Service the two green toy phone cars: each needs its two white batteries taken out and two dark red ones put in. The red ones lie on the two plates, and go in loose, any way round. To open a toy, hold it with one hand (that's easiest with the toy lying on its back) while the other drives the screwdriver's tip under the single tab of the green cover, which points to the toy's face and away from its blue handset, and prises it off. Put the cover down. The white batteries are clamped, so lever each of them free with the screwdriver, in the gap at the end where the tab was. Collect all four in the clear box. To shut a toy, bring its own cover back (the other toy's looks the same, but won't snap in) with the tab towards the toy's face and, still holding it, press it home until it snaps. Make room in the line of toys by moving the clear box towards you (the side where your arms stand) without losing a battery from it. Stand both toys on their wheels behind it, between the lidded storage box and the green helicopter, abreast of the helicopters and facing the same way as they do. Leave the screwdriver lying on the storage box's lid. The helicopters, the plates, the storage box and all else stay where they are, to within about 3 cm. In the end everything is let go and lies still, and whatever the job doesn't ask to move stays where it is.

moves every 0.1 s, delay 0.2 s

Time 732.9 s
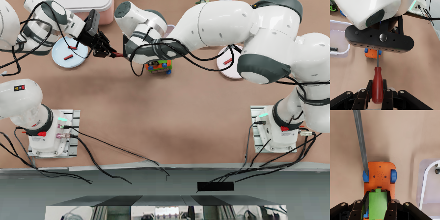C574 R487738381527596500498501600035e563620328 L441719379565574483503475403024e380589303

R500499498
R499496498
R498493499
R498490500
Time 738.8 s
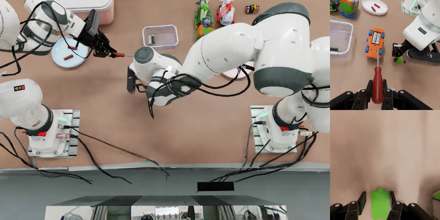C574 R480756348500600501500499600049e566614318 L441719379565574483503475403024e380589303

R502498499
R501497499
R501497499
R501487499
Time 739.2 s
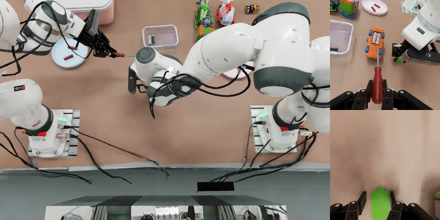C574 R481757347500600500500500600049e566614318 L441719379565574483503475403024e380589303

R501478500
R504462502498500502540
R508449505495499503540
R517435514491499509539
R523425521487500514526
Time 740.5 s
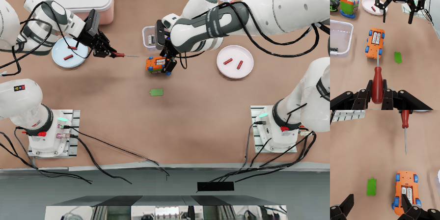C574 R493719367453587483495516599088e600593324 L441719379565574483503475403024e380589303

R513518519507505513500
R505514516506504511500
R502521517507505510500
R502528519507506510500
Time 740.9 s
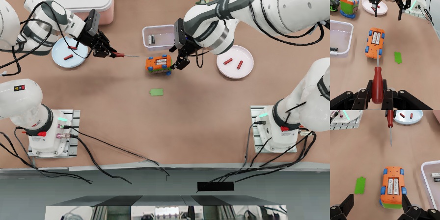C574 R502723374437577492498509600088e602592325 L441719379565574483503475403024e380589303

R499528517506505508500
R497526515504504506500
R492516512502502505500
R489506510501501504500
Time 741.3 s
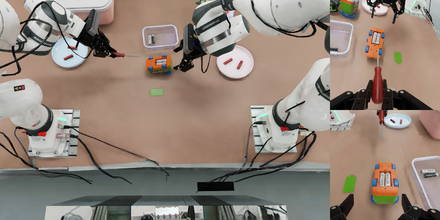C574 R506730377430571503504501600088e600594327 L441719379565574483503475403024e380589303

R487500509500500504500
R485497509500500504500
R485496509500500504500
R486497509500500503500
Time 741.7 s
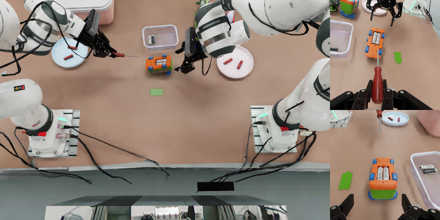C574 R507734378429570504506500600088e597595329 L441719379565574483503475403024e380589303

R488498508
R491501506
R495503502
R497504499
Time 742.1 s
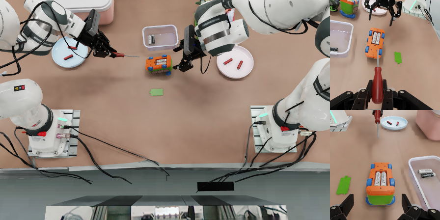C574 R504732379427568505506500600088e597595329 L441719379565574483503475403024e380589303

R499503498
R500501498
R501499498
R501498499
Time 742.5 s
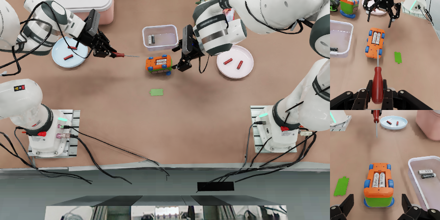C574 R503733380427568504506500600088e595596330 L441719379565574483503475403024e380589303

R501498499
R501498499
R501498499
R501498499
R501498499
R501498499
R497505499
R493512500
R488521500499499500500
R483530502
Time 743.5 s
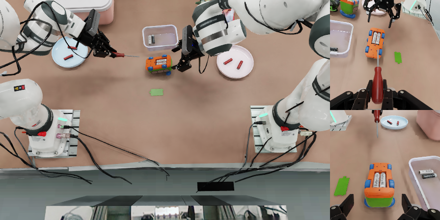C574 R503734380427568504506500600088e594596330 L441719379565574483503475403024e380589303

R482534504 L505498501501500505490
R482535505 L509496502501500509490
R484531506 L519491503500501517490
R486526505 L526485504500502525490
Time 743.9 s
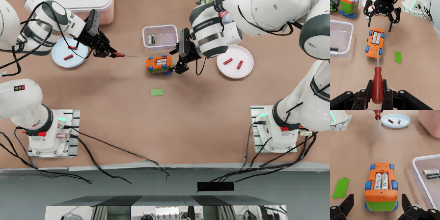C574 R500738379427568503505502600088e590599331 L441719379564575484504476403024e380589303

R490518505 L530481506500502529490
R494512504 L531479508502501529490
R496507504 L525481509502501526490
R497505504e492504497 L519484510502500524490
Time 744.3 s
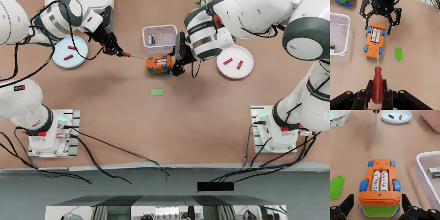C574 R497744379428569502505502600088e584602333 L449716380546587481506475403024e383590302

R497504503502500501460e492504496 L514487510501500521490
R498505502501500500460 L513488508499500518490
R499506500501499500460 L511490506497500513490
R499506500500499500460 L509491506496500510490
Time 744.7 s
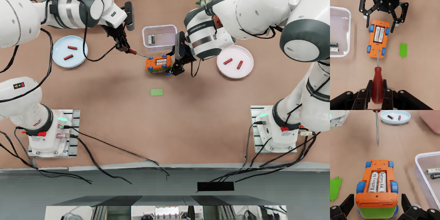C574 R496744380427568503505501600079e583603333 L457712381523596485510482402024e386591302

R500505502500500500460 L505492505496499507490
R501505502500500499460 L503493504496499505490
R501505501500500499460 L502493503496499504490e484497530
R501505501 L501494502497499504490
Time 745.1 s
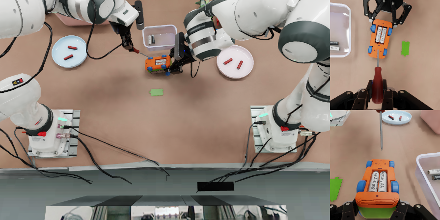C574 R496745380427568503505501600061e582603332 L460711382513598484512483402024e386591309

R502506501e493503496 L501494501497499504490
R502508501e492504495 L500494502498499505490e471498541
R502508500 L500493502498499505490e464500550
R503508499 L503493502497499503490
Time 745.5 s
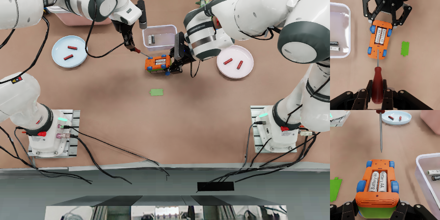C574 R495745380426568503504500600061e582603332 L461711383510598484512483402024e383590315

R503508499 L506493500496499501490
R504508499 L506495500496499501490
R504508499 L503496501497499503490
R504508499 L502496502498499504490
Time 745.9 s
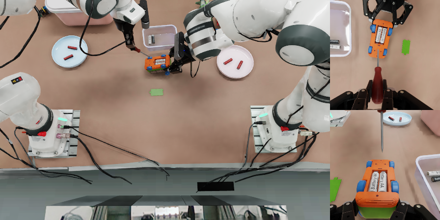C574 R495745380426567503504500600061e581604331 L462710383506598483513483402024e376590324

R504508499 L502498503499499506490
R504508499 L504500504500499506490
R504508499 L505502504500499507490
R504508499e493503495 L507504504499499507490
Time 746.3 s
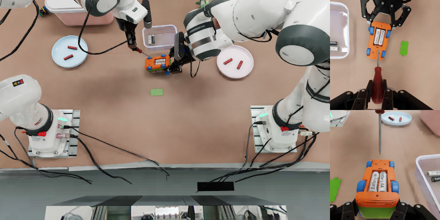C574 R495745380426567503504500600061e581604331 L464710382505598482513482403024e373591331

R504508499e493503494 L507506504499499506490
R504508499 L507508505498499505490
R504508498 L504506505498499504490
R505508498 L500504506499499504490
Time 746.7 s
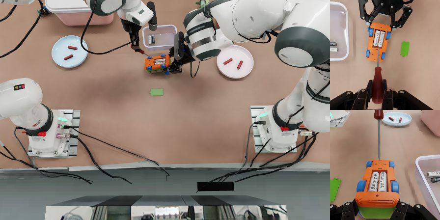C574 R495745381426567503504499600061e581604330 L467711382501598483513483402024e373593337

R505508498498501498490 L498501507500499504490
R505508498498501498490 L496499508501499504490
R505508498498501498490 L495499508501499504490
R505508498498501498490 L495499508501499504490
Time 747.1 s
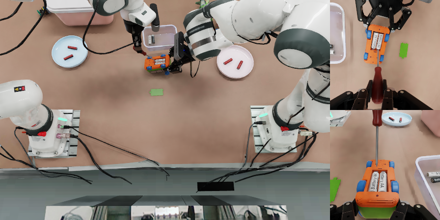C574 R495745381426567503503499600061e580604330 L468713381501598480513480403024e373595342

R505508498498501498490 L497499507501499503490
R505508498498501498490 L499500504
R505508498498501498490
R505508498498501498490
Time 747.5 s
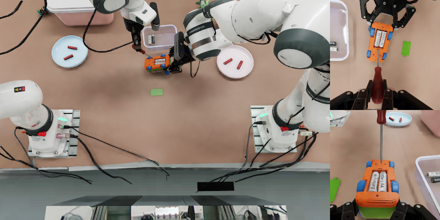C574 R495745381426567503503499600061e580604330 L467713383498598482514482403024e373596342

R505508498498501498490
R505508498498501498490
R505508498498501498490
R505508498498501498490
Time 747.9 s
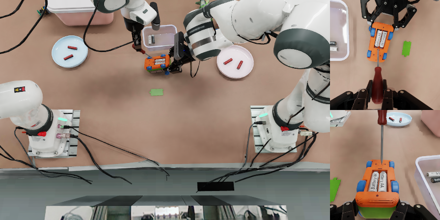C574 R495745381426567503503499600061e580604330 L467713383498598481515482403024e373596344

R505508498498501498490 L499501499502499502490
R505508498498501498490 L499503499503499503490
R505508498498501498490 L500506498503499503490
R505508498498501498490 L502507498503500503490
R505508498498501498490 L503508499
R505508498498501498490 L504507500
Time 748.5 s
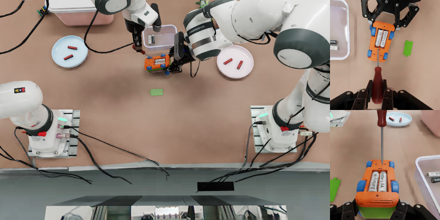C574 R495745381426567503503499600061e580604330 L467714383495599484516484402024e374597344

R505508498498501498490 L505507501
R505508498498501498490 L505507501
R505508498498501498490 L506508501
R505508498498501498490 L506508501
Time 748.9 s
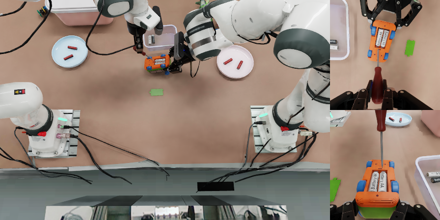C574 R495745381426567503503499600061e580604330 L468716383493599485516487402024e375597344

R505508498498501498490 L507509501
R505508497499501498490 L508510500
R505507497 L509512500
R505507497 L509514499
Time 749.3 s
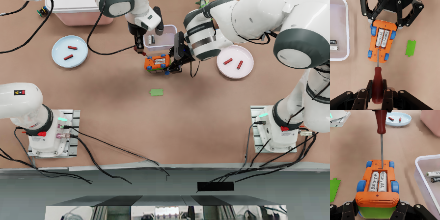C574 R495745381426567503504500600061e580604330 L468717383492599485516486402024e376598346

R505507497 L509514499499499497490
R505507497 L509514499499499496490
R505507497 L509513498498499496490
R505507497 L510513498498499496490
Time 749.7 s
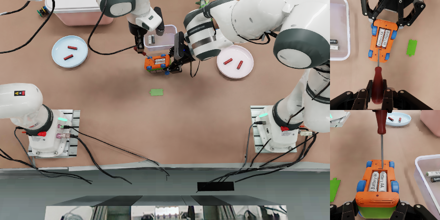C574 R495745381426567503504500600061e580604330 L468717383491599486516487402024e376598346

R505507497 L510513498499499496490
R505507497 L510513497499499496490
R505507497 L510513497499499496490
R505507497 L510512497499499496490
R505507497 L510512497499499496490
R505507497 L510512497499499496490
R505507497 L510512497499499496490
R505507497 L510512497499499496490
R505507497 L510512497499499496490
R505507497 L507509498499499496490
R505507497 L505506498499499496490
R505507497 L502503499499499497490
R505507497 L499499500499499497490
R505507497 L496497500499499497490
R505507497 L494494500
R505507497 L495495498
R505507497 L496496496
R505507497 L497497494
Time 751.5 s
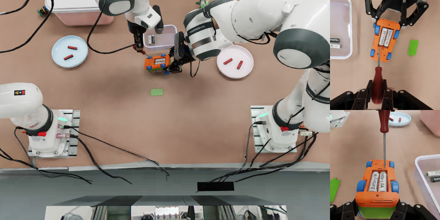C574 R495745381426567503504500600061e580604330 L467716385492599486517487402024e376598347

R505507497 L497498493
R505507497 L497498494
R505507497 L496499496
R505507497 L496499499
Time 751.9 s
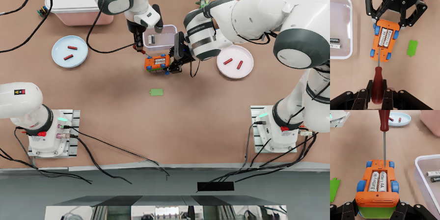C574 R495745381426567503504500600061e580604330 L467716384493599485517486403024e375598346

R505507497 L497499501
R505507497 L498499501
R505507497 L499498501
R505507497
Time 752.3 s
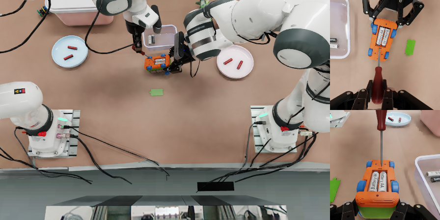C574 R495745381426567503504500600061e580604330 L466716383494598484517485403024e374597345

R505507497
R505507497
R505507497
R505507497 L501501500
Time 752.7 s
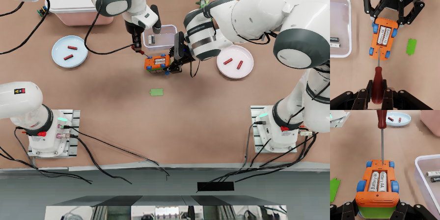C574 R495745381426567503504500600061e580604330 L466715384493599486517487402024e375596343

R505507497 L501501500
R505507497 L502501500
R505507497 L502501500
R505507497 L505501499
R505507497 L508501499
R505507497 L510502499
R505507497 L511502499
R505507497 L511504499
R505507497 L511505501
R505507497 L511507502
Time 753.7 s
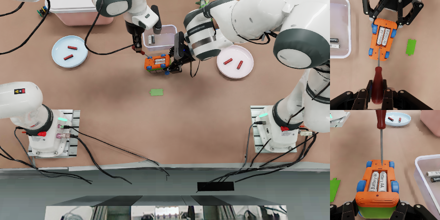C574 R495745381426567503504500600061e580604330 L467715383493599486516487402024e375596343

R505507497 L511508502
R505507497 L512509503
R505507497 L512510503
R505507497 L511511504
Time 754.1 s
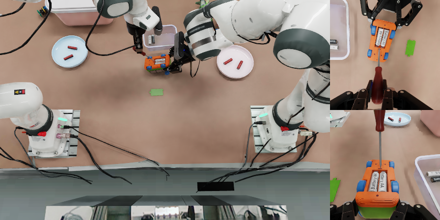C574 R495745381426567503504500600061e580604330 L467716383494599485516487402024e376597344

R505507497 L511512504
R505507497 L511512505
R505507497 L511511505
R505507497 L510509505
